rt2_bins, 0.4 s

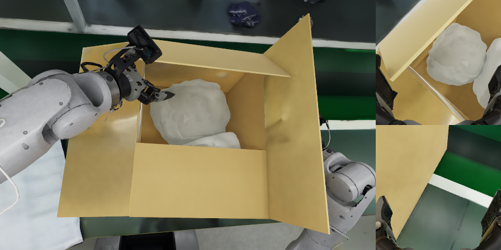R 453 -442 313, 73 32 -61, 39 -92 -1, 121. L 557 -9 479, 50 -67 -55, -79 -61 1, 121. Camera 301 18 1033, 22 -17 -96, -5 -98 17

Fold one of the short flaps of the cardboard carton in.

0 128 128 128 128 128 128 0 101 125 100 140 147 115 0
